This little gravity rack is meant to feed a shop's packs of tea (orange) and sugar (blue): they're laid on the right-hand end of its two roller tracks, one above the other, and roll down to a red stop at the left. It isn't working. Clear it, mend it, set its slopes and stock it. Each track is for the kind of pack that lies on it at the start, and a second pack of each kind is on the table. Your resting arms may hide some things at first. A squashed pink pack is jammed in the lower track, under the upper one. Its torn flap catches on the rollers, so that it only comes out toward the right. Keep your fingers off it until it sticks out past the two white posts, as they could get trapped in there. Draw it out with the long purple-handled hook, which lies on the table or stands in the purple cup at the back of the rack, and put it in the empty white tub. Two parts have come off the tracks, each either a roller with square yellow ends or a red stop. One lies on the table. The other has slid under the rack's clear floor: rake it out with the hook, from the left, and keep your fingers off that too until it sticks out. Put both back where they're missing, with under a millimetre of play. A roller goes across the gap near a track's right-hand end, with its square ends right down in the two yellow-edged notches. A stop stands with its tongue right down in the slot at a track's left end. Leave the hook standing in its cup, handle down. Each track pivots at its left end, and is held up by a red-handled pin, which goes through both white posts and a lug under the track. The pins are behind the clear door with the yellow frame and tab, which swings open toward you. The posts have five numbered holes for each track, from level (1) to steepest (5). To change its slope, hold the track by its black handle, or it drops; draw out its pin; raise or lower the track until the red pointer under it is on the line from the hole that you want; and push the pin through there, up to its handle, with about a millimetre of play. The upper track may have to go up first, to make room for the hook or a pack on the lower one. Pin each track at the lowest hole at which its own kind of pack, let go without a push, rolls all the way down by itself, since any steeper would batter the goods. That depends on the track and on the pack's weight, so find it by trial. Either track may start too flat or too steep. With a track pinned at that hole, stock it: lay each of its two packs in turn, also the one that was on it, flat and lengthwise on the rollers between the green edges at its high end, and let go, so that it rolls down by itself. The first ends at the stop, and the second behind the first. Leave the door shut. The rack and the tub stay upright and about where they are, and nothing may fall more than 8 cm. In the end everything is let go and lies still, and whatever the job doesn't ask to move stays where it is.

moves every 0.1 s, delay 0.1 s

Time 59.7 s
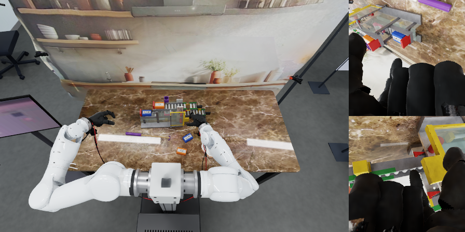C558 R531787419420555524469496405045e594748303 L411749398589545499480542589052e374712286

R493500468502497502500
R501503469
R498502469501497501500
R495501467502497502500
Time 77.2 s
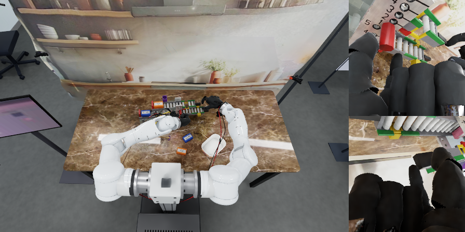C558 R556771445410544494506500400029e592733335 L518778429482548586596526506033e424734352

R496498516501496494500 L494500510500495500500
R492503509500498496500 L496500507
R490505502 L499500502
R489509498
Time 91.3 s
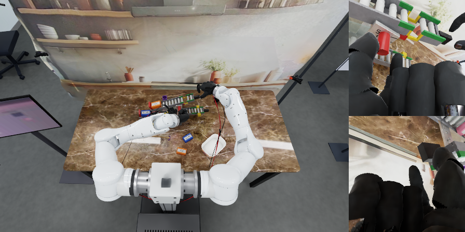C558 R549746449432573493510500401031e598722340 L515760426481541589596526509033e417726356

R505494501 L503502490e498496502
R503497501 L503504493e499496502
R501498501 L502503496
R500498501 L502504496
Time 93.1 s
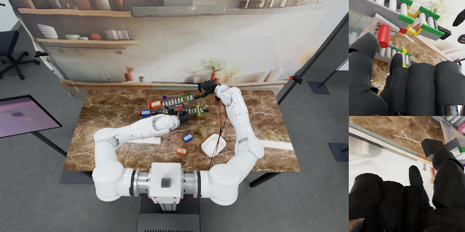C558 R550745449432573493510500401031e598721340 L516761423482543589596526508033e416727355

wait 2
L493500493496494497500
L485499485492488493500
R490499489504499501500 L485498484493488492500
R480497478509498501500 L487499486494490493500
R475499471510497500500 L488500487494491494500e494506491
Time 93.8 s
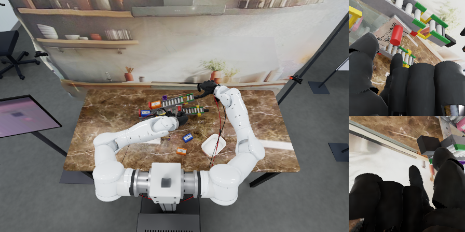C558 R546743446432573498511507401031e600722337 L510761418472554580596519521033e415731351

R484501481506498500500 L492500493497494496500e494498498
R485504481504498501507 L491499494498494497500
R482505477505498502507 L487499491496492495500
R476508471506497502500 L486500489495491494500
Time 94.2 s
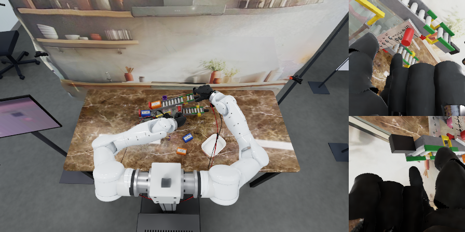C558 R538744438430572502513516402036e603726329 L506761414468561573594514530033e413733348

R485506481503498501500 L491500493497494496500
R486509481501498502505 L491501493497494496500e492498497
R483512477501499503505 L486501491496491495500e490498495
R479517471500498504500 L483500490496491495500
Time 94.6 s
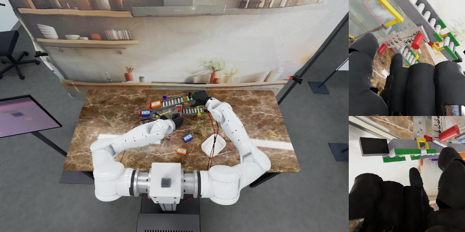C558 R531746430428569504514520403040e605729324 L501762411464567565591511540033e411736345

R487511481 L491500493497495496500
R488514482498499502500 L489502494497494496500
R484517479497499504500 L484502492496491494500
R480523473496498505500 L481503490496490493500
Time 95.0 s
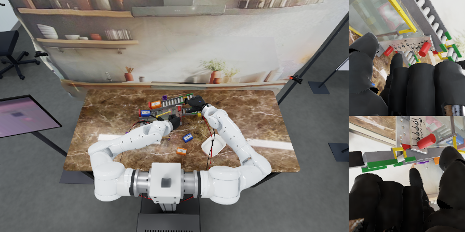C558 R525751422424565502515520403040e605731319 L496763407463574557587507548033e408737341

R488515482497499503500 L489502493498495496500
R487516483496500503507 L488503493497495496505
R484519480495501505507 L483504492496492494505
R479525474494501507500 L479505491496490493500
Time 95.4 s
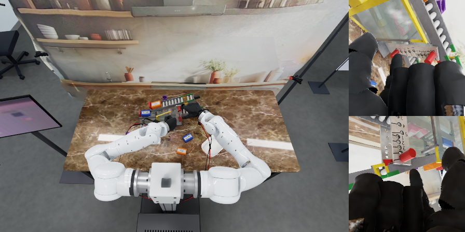C558 R519758415420560499513516402046e605734316 L490764404464579549583503556036e404739337

R487516483496500504500 L487504494497494496500
R487516483495501504500 L486505494497494496500
R483519480494503506500 L481506493497492494500
R479526474493502507500 L476508492496491493500
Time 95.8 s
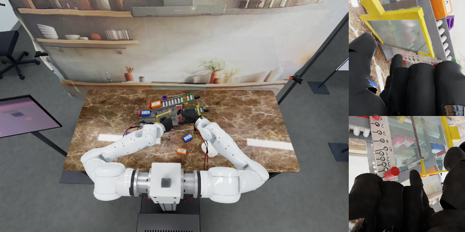C558 R513765409415553498509510401046e603738312 L484767402465584541576500565036e400739331

R487517483496501504500 L485505494497495496500
R487516484496502504500e491512488 L484505495498494496500
R482518481495504507500 L479508494497492493500
R478524476493505508500 L474511493496491493500
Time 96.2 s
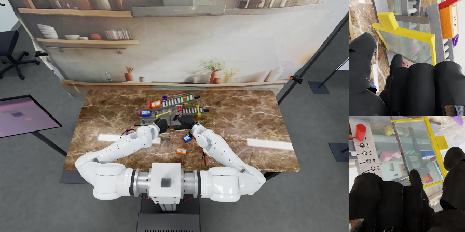C558 R506772402411545499504505400046e599743307 L477770399470589534569497572036e395738325

R486516485496503504500 L483507496497495496500
R485515484496503505500 L483507497497495496500
R481518482496506507500 L476510497497492493500
R476524475494507507500 L470513497497491493500
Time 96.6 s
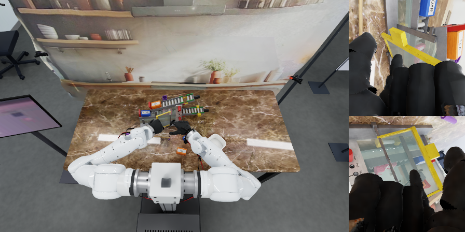C558 R499778396407537503496499400046e594748302 L469773398475593526562495578036e389735319

R485516483496504504500 L481509497498495496500
R495507492 L479511499497494496505
L472515500496492492505
L466516501496491493500
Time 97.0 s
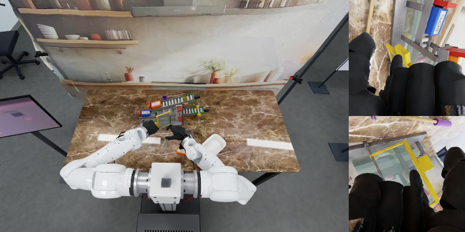C558 R495782393406534505493496400046e591751299 L461778398483597519554493584040e384730313

L465517502496491494500
L466518504496491493500
L464519504496491493500
L464519506496491493500
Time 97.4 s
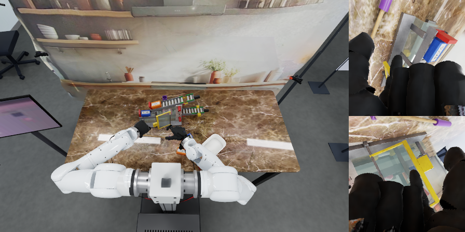C558 R495782392406534505493496400046e591751299 L448785399492599511542493590040e379725308

L464519508496491493500
L465518509497491493500
L476512505498494496500
L476512506497494496500
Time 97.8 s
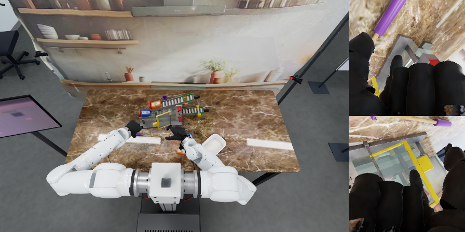C558 R495782392406534505493496400046e591751299 L437792402501600506532494595040e377723306

L473514510497493494500
L468516512497492494500
L478511508497494496500
L482509507498495497500
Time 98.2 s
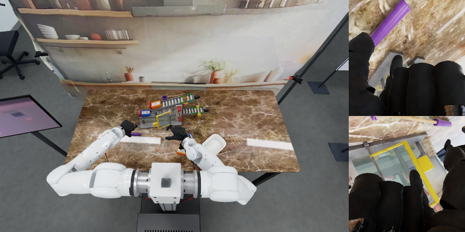C558 R495782392406534505493496400046e591751299 L428797405508600502523496597040e378723306

L485507508498495496500
L484507509498495497500
L488504508499496497500
L490503507500497498500
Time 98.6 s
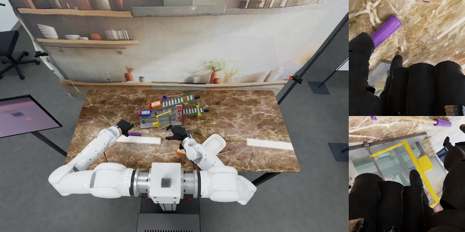C558 R495782392406534505493496400046e591751299 L422801408514599498516499599040e379725307

L492502506500498499500
L493502505500498498500
L494501505500498498500
L493502504499498499500
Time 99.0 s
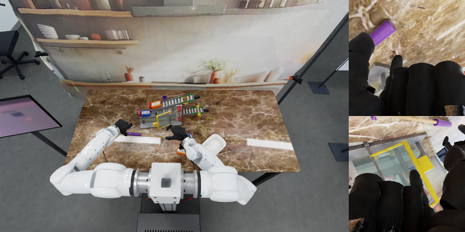C558 R495782392406534505493496400046e591751299 L419803410516599498513500599040e379726307

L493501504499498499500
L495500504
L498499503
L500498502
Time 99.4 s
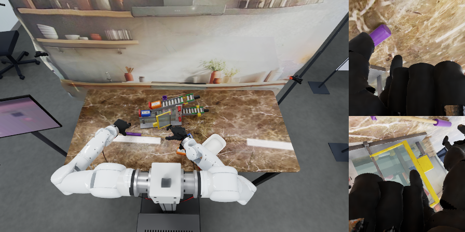C558 R495782392406534505493496400046e591751299 L418803411517598497512501599040e380727308

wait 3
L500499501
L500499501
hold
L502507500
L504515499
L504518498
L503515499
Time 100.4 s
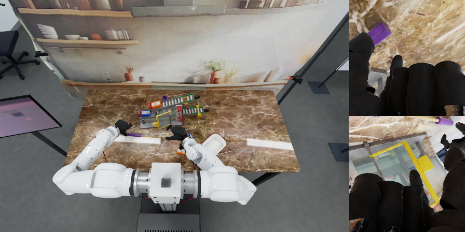C558 R495782392406534505493496400046e591751299 L419808410517599497512501599040e381729308

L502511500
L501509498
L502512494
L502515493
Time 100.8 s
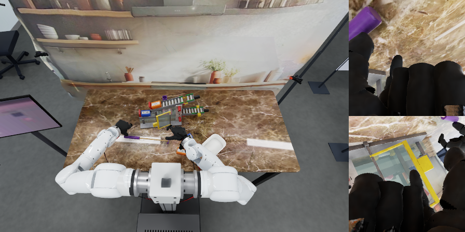C558 R495782392406534505493496400046e591751299 L419808413518598500511498599041e383731308

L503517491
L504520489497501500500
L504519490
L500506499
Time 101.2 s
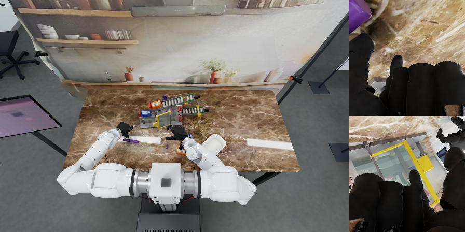C558 R495782392406534505493496400046e591751299 L420813410518598498512499599041e384732308

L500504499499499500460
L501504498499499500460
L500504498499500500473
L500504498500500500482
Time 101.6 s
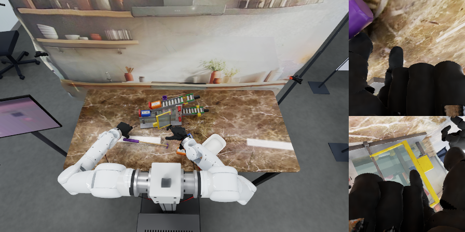C558 R495782392406534505493496400046e591751299 L420813411518598498512500599020e384733309

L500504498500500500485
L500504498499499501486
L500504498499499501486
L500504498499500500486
